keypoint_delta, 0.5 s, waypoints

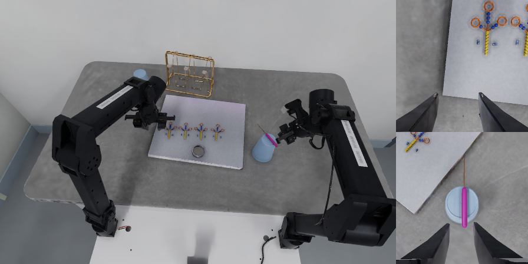R 302 654 446, -24 88 40, 87 1 49, 23. L -155 722 510, 0 99 13, 100 0 -4, 38. Camera 853, 1 82 57, 100 -2 0

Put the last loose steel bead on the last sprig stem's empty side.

R501500501496499497503499502 L425497438506494528498494528
